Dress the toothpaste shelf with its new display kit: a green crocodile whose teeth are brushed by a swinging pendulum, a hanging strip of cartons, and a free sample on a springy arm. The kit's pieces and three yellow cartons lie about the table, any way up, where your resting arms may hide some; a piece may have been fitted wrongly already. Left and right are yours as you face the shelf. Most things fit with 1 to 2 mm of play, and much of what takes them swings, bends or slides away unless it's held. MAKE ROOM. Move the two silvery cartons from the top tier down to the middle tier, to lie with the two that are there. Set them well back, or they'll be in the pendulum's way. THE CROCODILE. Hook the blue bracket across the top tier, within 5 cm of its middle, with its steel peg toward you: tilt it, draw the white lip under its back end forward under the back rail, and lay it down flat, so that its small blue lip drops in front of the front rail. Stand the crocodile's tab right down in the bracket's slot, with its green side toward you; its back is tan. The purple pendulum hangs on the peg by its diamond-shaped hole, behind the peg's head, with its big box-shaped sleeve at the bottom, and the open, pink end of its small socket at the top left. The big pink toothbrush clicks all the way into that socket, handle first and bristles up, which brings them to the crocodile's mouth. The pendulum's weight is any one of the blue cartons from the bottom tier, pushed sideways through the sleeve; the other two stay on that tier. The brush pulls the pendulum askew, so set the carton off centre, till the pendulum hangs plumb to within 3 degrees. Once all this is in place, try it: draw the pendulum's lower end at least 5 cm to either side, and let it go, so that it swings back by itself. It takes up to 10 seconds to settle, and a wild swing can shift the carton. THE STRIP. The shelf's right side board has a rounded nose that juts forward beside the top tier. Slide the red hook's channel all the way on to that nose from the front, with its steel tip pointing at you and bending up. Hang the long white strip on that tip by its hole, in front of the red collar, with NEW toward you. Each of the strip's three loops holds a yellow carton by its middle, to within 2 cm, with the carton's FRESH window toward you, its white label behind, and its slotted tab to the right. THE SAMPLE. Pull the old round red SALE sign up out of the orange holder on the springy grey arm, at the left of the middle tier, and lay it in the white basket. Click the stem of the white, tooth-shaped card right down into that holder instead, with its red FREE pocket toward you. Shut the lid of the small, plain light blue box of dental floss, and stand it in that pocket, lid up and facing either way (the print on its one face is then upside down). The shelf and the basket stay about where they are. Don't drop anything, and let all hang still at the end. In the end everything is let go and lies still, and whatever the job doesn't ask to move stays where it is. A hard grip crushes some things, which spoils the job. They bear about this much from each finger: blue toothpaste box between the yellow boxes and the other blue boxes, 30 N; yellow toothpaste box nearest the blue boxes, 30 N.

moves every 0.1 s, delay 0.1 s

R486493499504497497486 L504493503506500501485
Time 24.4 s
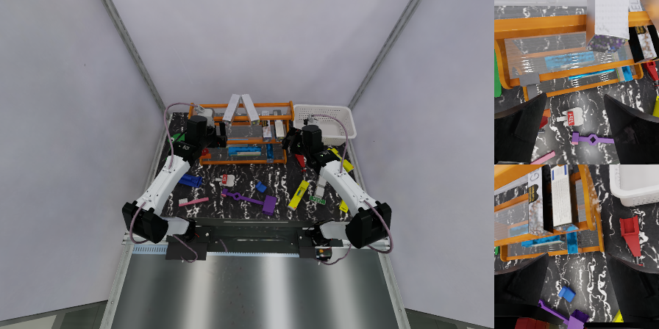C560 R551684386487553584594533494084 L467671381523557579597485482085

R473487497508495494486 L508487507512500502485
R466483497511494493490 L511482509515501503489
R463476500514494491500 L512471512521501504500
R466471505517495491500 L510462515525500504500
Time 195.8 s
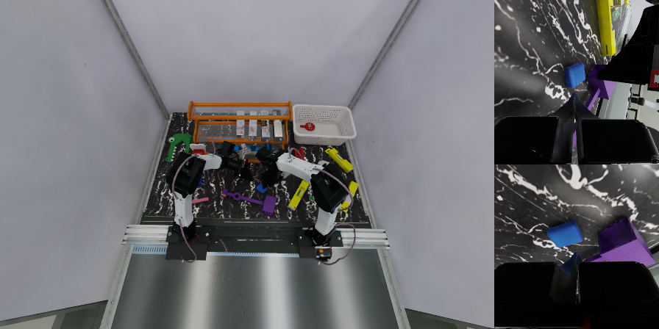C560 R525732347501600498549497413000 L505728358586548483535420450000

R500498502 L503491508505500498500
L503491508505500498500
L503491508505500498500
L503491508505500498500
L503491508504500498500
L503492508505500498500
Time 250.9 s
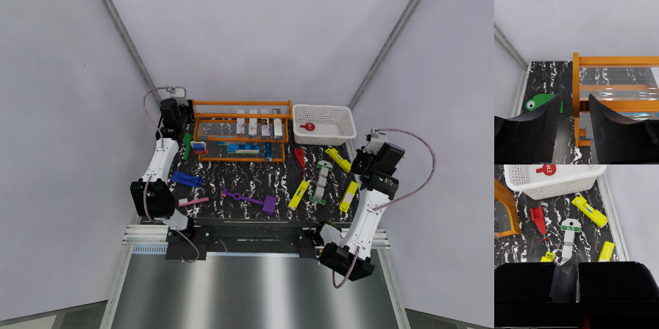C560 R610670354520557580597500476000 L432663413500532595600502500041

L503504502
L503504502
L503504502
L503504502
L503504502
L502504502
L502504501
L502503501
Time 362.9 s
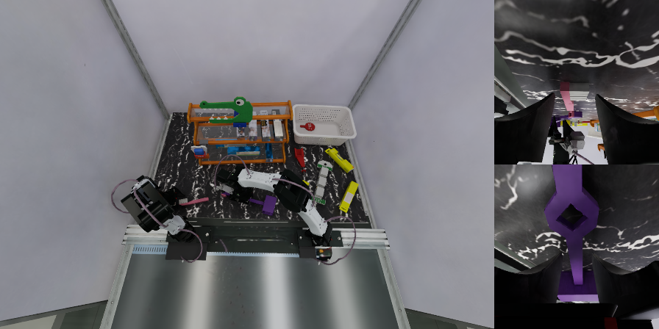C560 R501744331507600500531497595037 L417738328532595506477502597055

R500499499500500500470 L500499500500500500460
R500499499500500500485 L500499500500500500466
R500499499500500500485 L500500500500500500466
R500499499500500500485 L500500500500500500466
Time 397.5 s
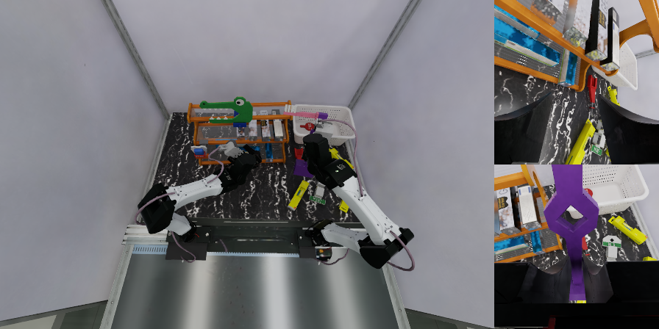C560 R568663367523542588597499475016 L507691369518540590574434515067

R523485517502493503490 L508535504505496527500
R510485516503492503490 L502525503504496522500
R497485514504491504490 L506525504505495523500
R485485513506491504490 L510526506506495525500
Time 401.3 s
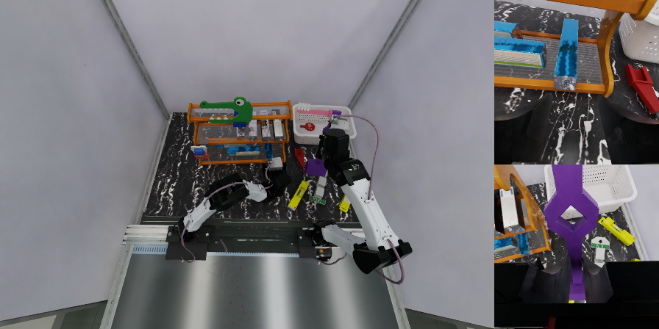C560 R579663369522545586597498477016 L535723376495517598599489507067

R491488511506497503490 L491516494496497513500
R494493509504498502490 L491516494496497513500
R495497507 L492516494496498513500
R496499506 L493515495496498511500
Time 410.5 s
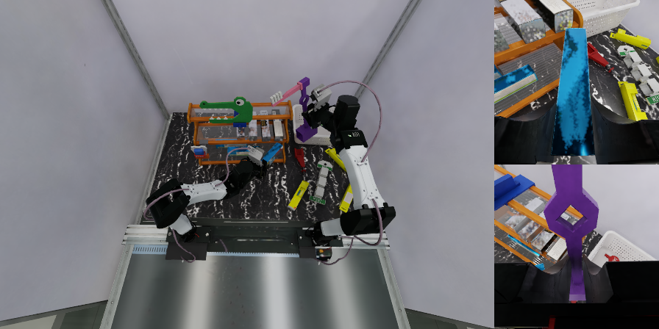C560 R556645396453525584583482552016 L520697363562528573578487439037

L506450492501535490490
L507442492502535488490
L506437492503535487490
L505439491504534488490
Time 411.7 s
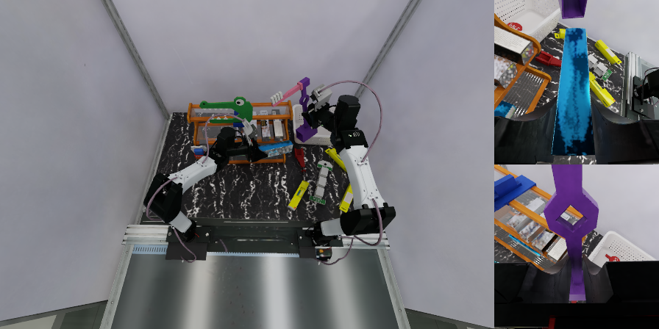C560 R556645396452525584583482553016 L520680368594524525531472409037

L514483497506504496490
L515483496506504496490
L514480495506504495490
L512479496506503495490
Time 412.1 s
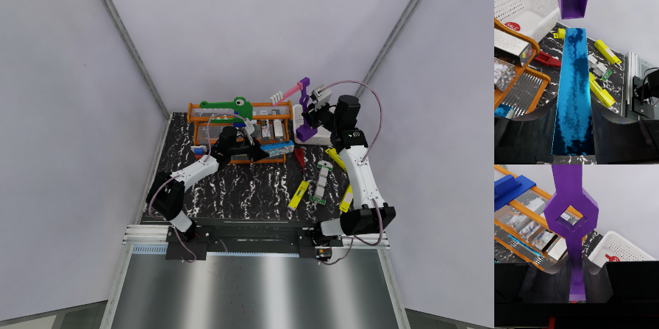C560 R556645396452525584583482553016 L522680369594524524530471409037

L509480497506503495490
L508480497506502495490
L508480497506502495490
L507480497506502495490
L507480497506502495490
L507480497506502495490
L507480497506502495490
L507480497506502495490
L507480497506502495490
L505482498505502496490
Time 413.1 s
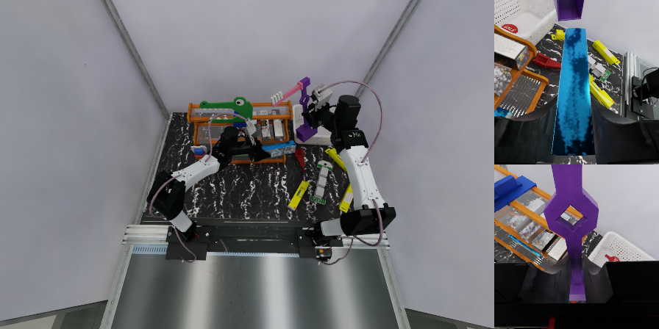C560 R556645396452525584583482553016 L523679368595523523529472408037

L503486499504501497490
L501490499503501498490
L500492499502501498490
L500493499
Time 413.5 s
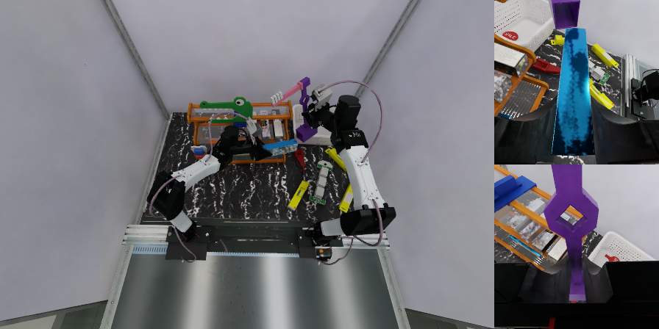C560 R556645396452525584583482553016 L524677368595521522528474407037

L500493499
L500493499
L500493499
L500493499
L500494499
L500494499
L500495499
L500496499
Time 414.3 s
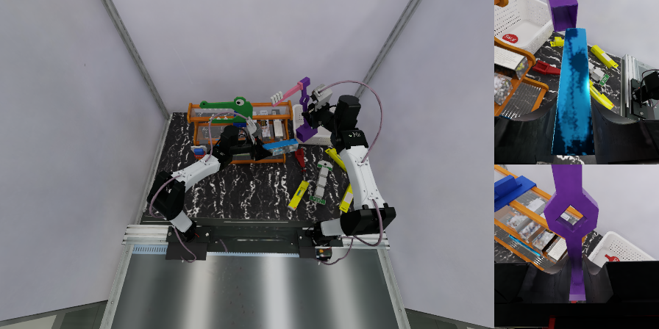C560 R556645396452525584583482553016 L524676368596520522527475407037

L499497499
L499497499
L499497499
L499497499
L499497499
R496503498499499500490 L499497499
R492506495498497500490 L499498499
R490507493498497500490 L499498500
R490509492497496501490 L499498500
R487510490497497501490 L499498500
R484511489497497501490 L499497500
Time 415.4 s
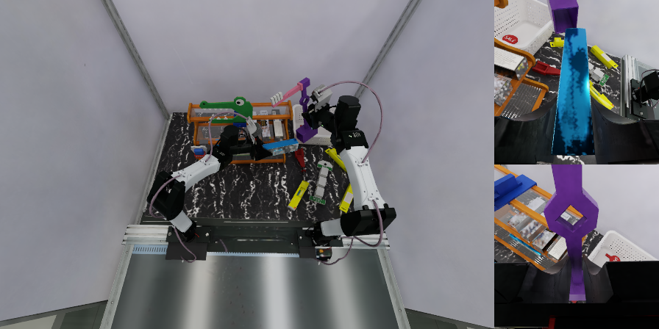C560 R556645395452525584583482553016 L524676368596520522526475407037

R480511487497497501490 L499497500
R479510487497497501490 L499498500
R488510490498498502490 L499498500
R496510493 L499498500
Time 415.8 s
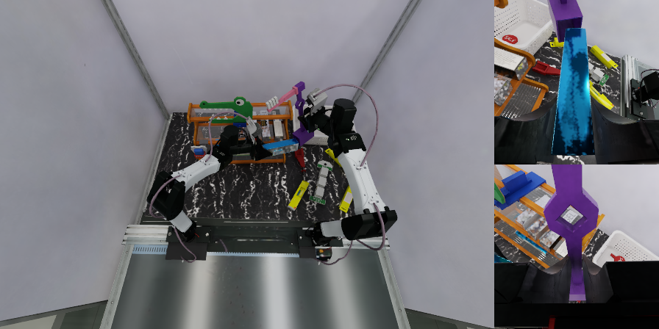C560 R551647392450526582581482556016 L524676368596520522526475407037

R503513492 L499498500
R503512492 L499498500
R504512490 L499498500
R504510489 L499498500
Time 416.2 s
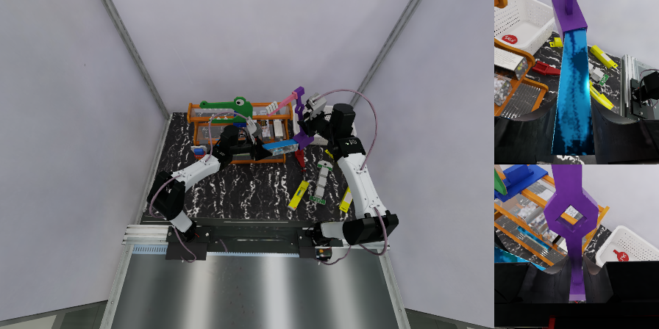C560 R552650389450528582582483555016 L524676368596520521526475407037

R505513489 L499498501
R506517489498499501490 L499498502
R504519492495503503490 L499498502
R501520496492508505490 L499498503
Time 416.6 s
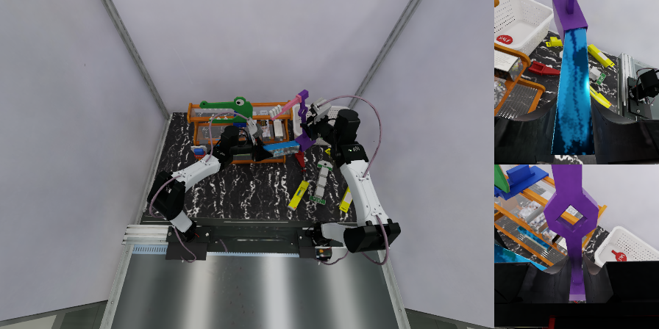C560 R554650385450524583582482554016 L525676366596519518523474406037

R498520497490509506490 L498498505501497500490
R496520497489509507490 L497498505501497500490
R493519498489510508490 L497498505501497500490
R491519499488513510490 L497498505501497500490
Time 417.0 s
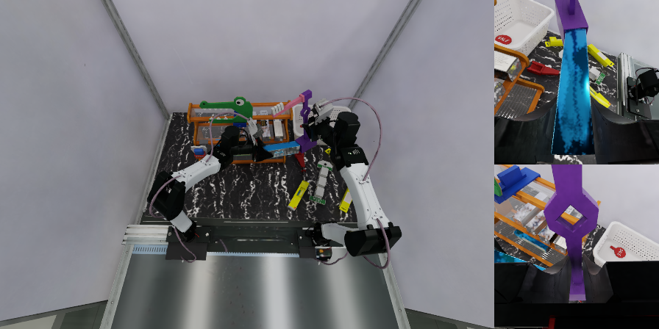C560 R556650385457524587587486547016 L525676366596519518523474406037

R490518499488515512490 L497498505501497500490
R491517500488517513490 L498498505501497500490
R489515501489513512490 L498498504
R486513501490509510490 L499498503
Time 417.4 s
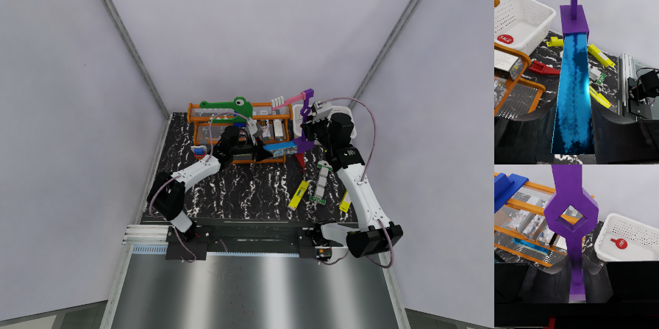C560 R556651386468525591594494534016 L525676366596520520524474406037

R486512501492505508490 L499498502
R485510502493502506490 L499499502
R485509504494501505490 L499499502
R484507505494500504490 L499499502
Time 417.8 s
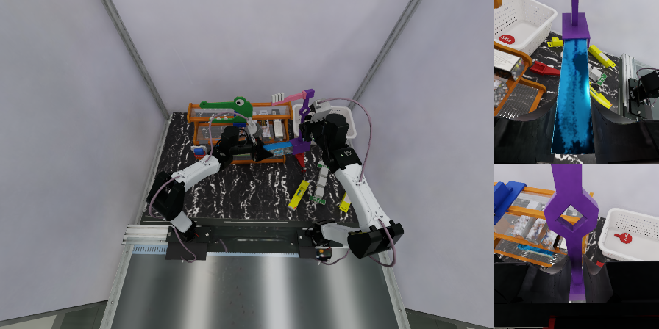C560 R554651386473526593596501528016 L525676366596520520525475407037

R485506505495500503490
R488506504495500502490
R491506503496500501490
R492505503497499501490
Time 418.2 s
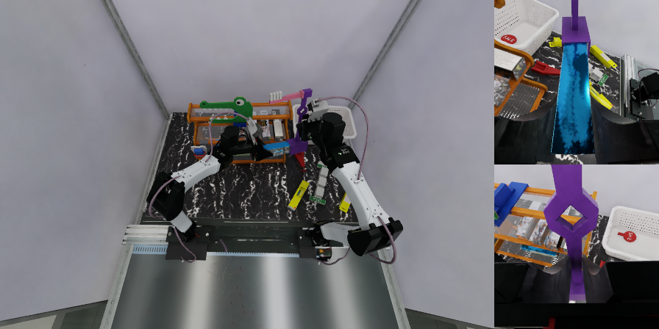C560 R552651387473528592596504527016 L525676367596520521526475407037

R492506503497499501490
R492506503497499501490
R492506503497499501490
R492506503497499501490
R492506503497499501490
R493505502497499501490
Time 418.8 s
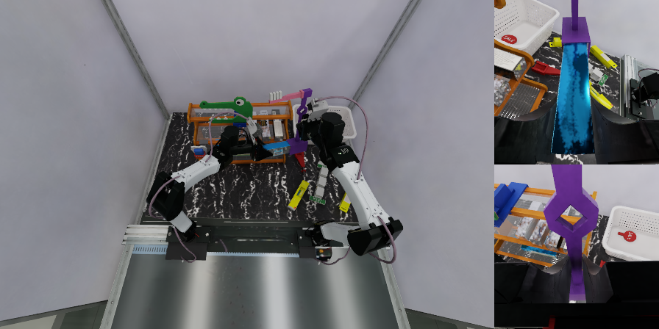C560 R552651387473528592596504527016 L525676367596520522526475407037

R495505501
R497505500 L502500498
R497505499 L502500498
R497505499 L502499498
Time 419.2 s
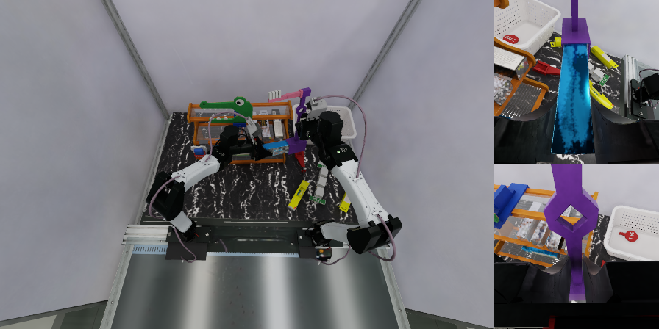C560 R551652388473529592596505527016 L524676368595520522527475407037

R497505499 L502499498
R497505499 L502500498
R498505499 L502499498
R498505499 L502500498
R498505499 L502500498
R498505499 L502500498
R498505499 L502499498
R498505499 L502499498
R498504499 L502500498
R498504500 L502500498
R499504500 L502499498
R499504499 L502499498
R499503499 L502499498
R499503499 L502499498
R492503497499501500490 L502499498
R485502495499502500490 L502499498
R478502492 L502499498
R479502492 L501498499
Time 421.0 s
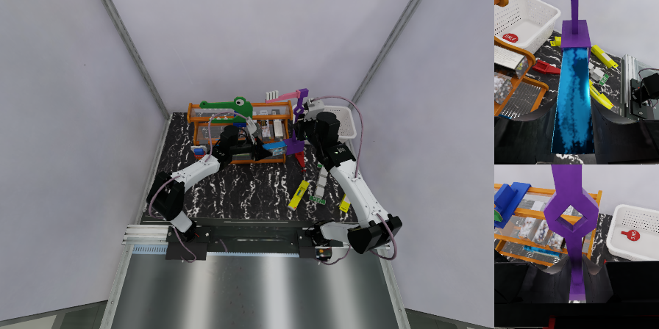C560 R548652387473529592596505527016 L524676368595520522527474407037

R482502494498501501490 L501498500
R489502496 L501498500
R490502497 L501498500
R490502496 L501498500
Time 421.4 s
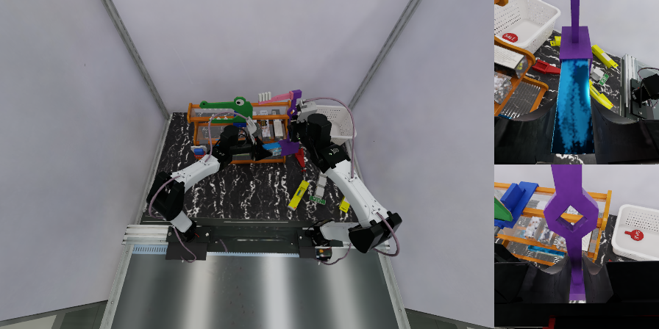C560 R542652385474529592597504526016 L524676367595520522527474407037

R489502495499499501490 L500498500
R490502495 L500498501
R490503496
R489503496499498501490
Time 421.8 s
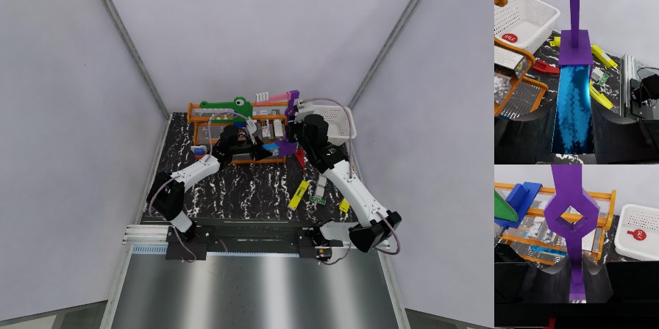C560 R540651384474529592597505526016 L524676367595520522527474407037

R490503496
R491503497
R492503498
R493503498498498501490
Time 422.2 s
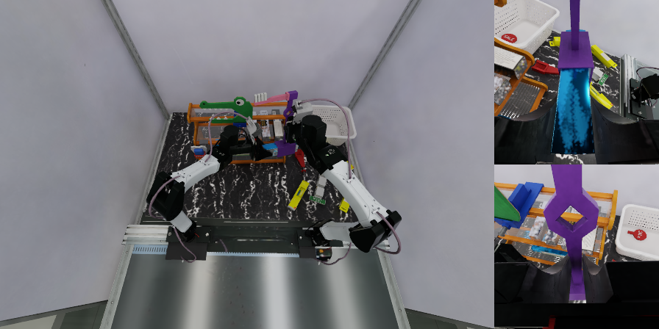C560 R539651384475529592597504525016 L524676367596520521526474407037

R494503498498498501490
R494503498
R495504498
R496504498
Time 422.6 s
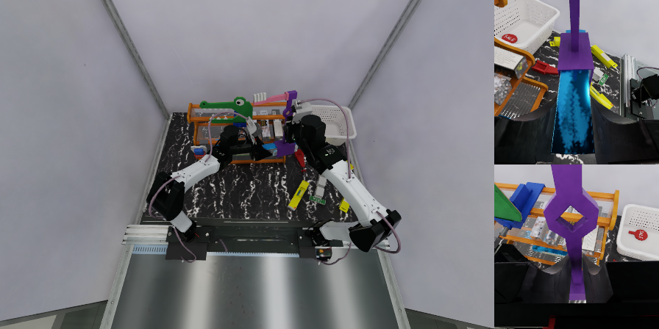C560 R538651384474529592597505525016 L524676367596520522526475407037

R496504498
R496504498
R496504498
R496504498
R496504498
R496504498
R496504498
R496503498
R496503498
R497503498
R497503498
R497503498
R497503498
R497503498
R497503498
R497503498
R497503498
R497503498
R500497500501499500490 L500506498498500501527
R502492501503500500490 L499512497497500502527
R506487503505502500490 L498519496494500504523
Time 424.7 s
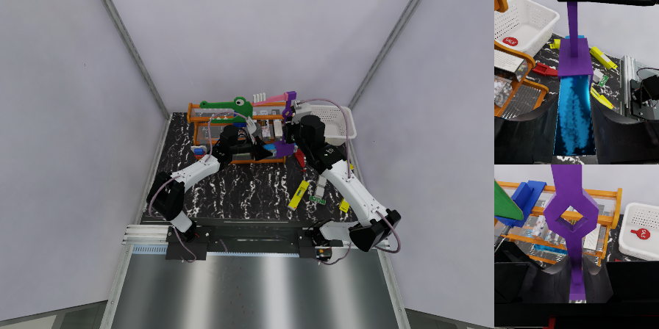C560 R536654383472532590596506528016 L525674368596516522525477406051

R515473510511506502490 L496532494488500508500
R519461514515509504490 L495542493485500510500
R520457515516510504490 L494547492483500511500
R521455515517510504490 L494550491482500512500
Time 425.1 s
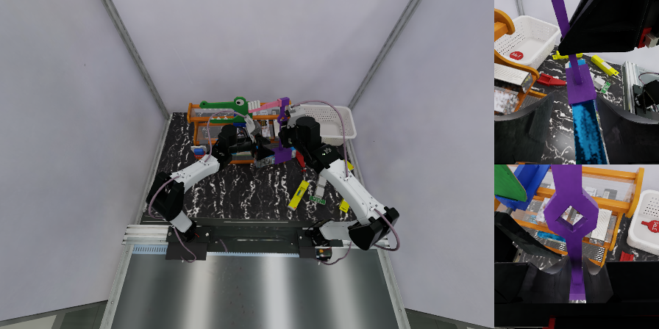C560 R534658380468538586594506533016 L525670368597511523525482405063

R521453516518511504490 L494554490481500513500
R522450516519511505490 L494557489480500513500
R522449516519511505490 L493558490480500514500
R522449516519511505490 L493558490480500514500
R521449516519510505490 L493558490480500514500
R521449515519510505490 L493558490480500514500
R521449515519510505490 L493558490480500514500
R521449515519511505490 L493556490480500513500
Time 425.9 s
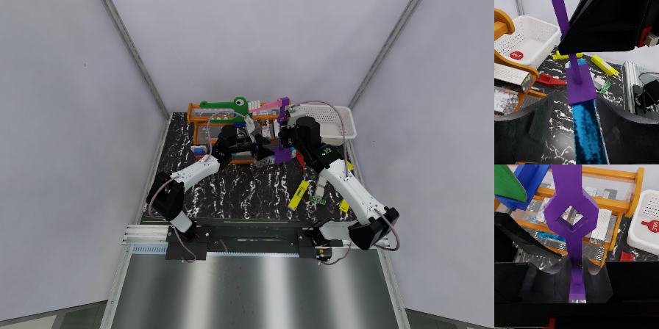C560 R534658380468539586594506533016 L525671368597512523525481405063

R521449516519511505490 L494548491482500512500
R521448516520510505490 L495543493484500511500
R521447517520510505490 L495542493484500511500
R520447516520510505490 L495542493484500511500
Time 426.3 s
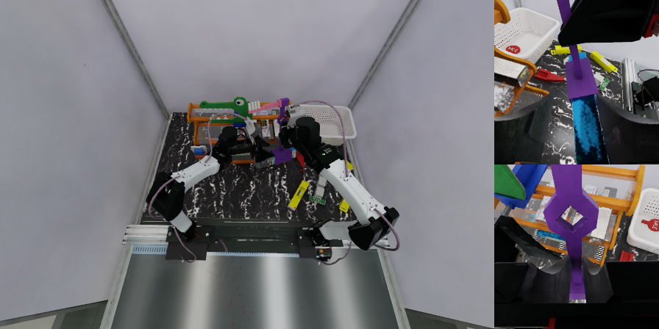C560 R534659380468540586594506532016 L525673367597514522524479405064

R520447516520511505490 L495542493484500511500
R520447516520511505490 L495542493484500511500
R521447517520510505490 L495542493484500511500
R521447517520511505490 L495541493484500511500
R521446517520510506490 L495540493485500510500
R520443516521510506490 L495536494486500510500
R521440517522510507490 L495533494487500509500
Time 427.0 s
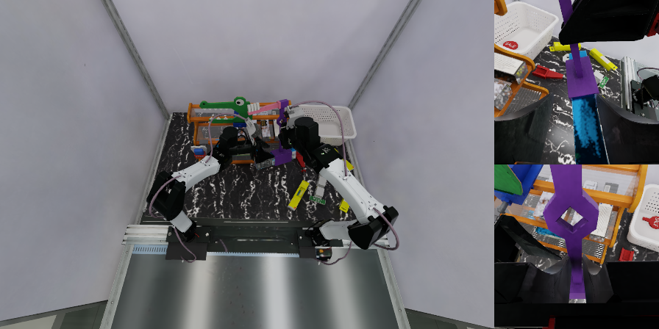C560 R534661380468542585594505533016 L525676367596516521524477406064

R520439517523510507490 L496529495489499508500
R520439518523511507490 L496521496492499506500
R520438518523511507490 L496519496492499506500
R520438518523511507490 L496517497492499506500
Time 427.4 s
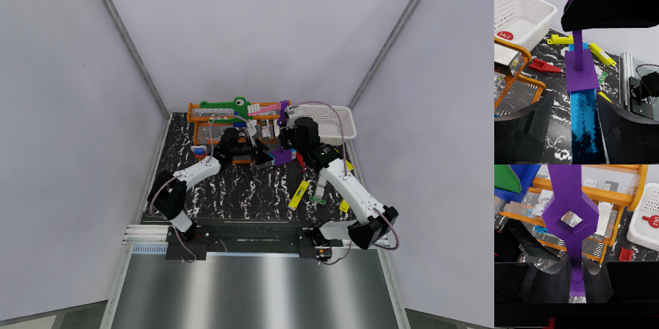C560 R534661380468543585594505533016 L524679366596520520525473407064

R519438518523510508490 L497517496493499506500
R519438518523510508490 L497517496493499506500
R519438518523510508490 L496517497493499506500
R519438518523511508490 L496516497493499506500
R520438518523511507490 L496516497493499506500
R516442516522509507490 L483509495494500505500
R514445515521508507490 L470502493496500504500
R513448515520508507490 L460495490498500503500
R512451514519508507490 L455487489500500501500
R513455512517508506490 L467477492503500499500
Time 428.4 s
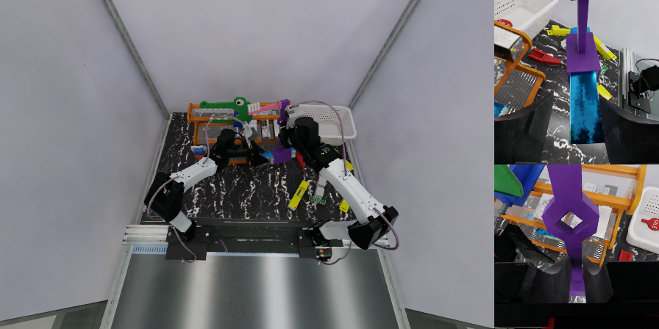C560 R534660381468540586594505533016 L518682365595524520526470408064

R514460510515507505490 L473473492505501498500
R514462510514507505490 L477476492504501498500
R514463509514507504490 L478480491503502499500
R513464509514507504490 L479481491503501499500
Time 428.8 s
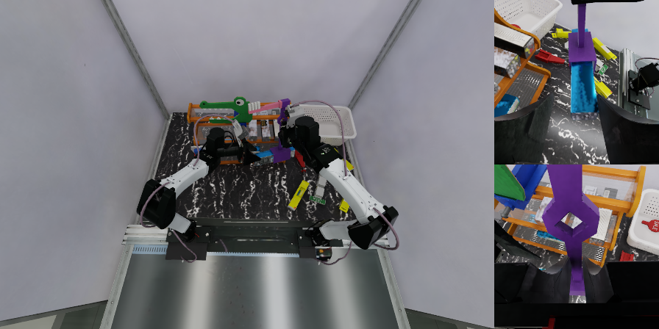C560 R533659381468539586594506532016 L510678365595521522527473408064

R513464509514507504490 L484482492
R513466509513507504490 L486485492
R514467509513507504490 L487487492
R513469509512507503490 L486488492501501499500
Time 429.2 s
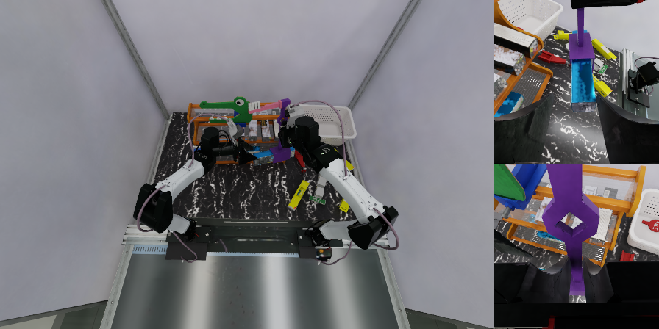C560 R533659381468539586594506532016 L506676365595520522527475407064

R513470509512507503490 L486488493
R512472509511506503490 L489488493501500499491
R512475509511506503490 L492488494501500500491
R512475509511506502490 L494488495501500500482
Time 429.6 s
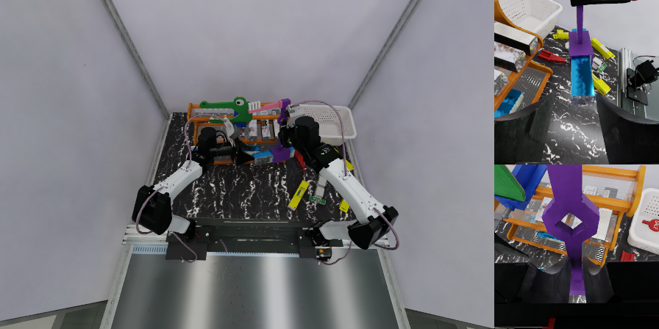C560 R533659381468539586595507532016 L504675364596519521526474407059

R512475509511506502490 L494490497501499500482
R513475509511506502490 L494490499501498500482
R513474509511506502490 L494490499501498500482
R513474509511506502490 L494490499501498500482
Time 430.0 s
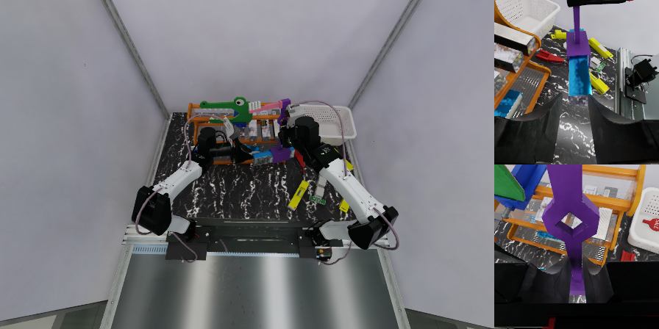C560 R533659381468539586595507532016 L504675363596519520525474407036

R513474509511506502490 L494490499501498500482
R512473510512506502490 L494490498501498500489
R512473510512506502490 L494490498501498500495
R512473510512506502490 L495490498
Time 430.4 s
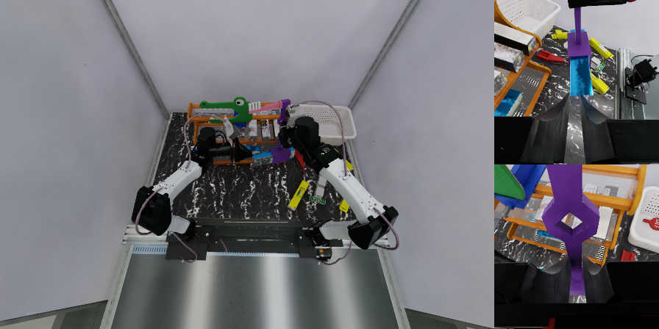C560 R533660381468540586594507532016 L503675363596519521525474407015

R513473510512506502490 L496492499
R513473510512506502490 L497494499
R513473510512506502490 L497493499
R513473510512506502490 L497493499
R512473510512506502490 L497494499
R510473509512505502490 L497494499
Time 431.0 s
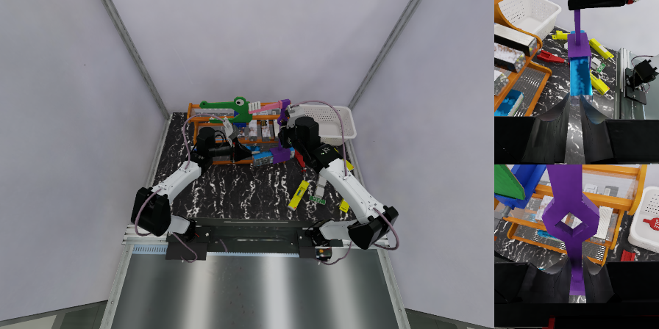C560 R533659380468540586594507532016 L503674363596519521526474407015

R509475509511505502490 L497493499
R508478509510505502490 L497493499
R508480510509505502490 L497493499
R507480509509504502490 L497493499
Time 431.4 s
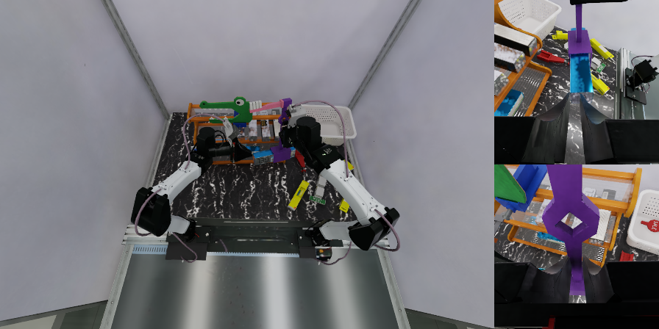C560 R534658380469538587595507531016 L503674363596519521526474407015

R507480509509504502490 L497493499
R507480509509504502490 L497493499
R507480509509504502490 L498493500
R507480509509504502490 L499494500
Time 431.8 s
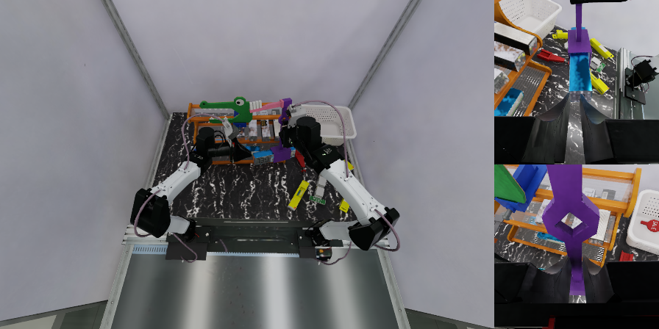C560 R534658380469538587595507531016 L502674363596519522526474407015

R507480509509504502490 L500496501
R506481508509504502490 L500497501
R504484506507503502490 L500496501
R502490504505502501490 L500496501
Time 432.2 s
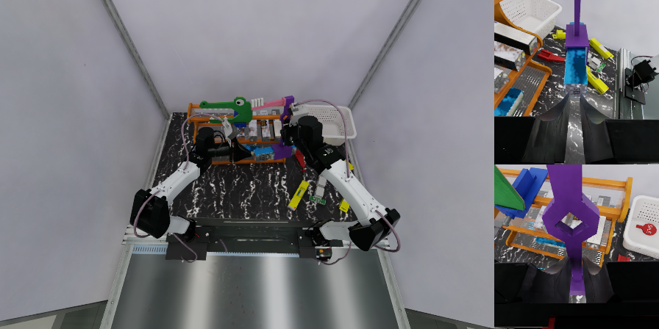C560 R536655382471534590595506529016 L502674363596519522527474407015

R500496503 L500496501
R500498503 L500496501
R499499502 L500496501
R499499502 L500496501
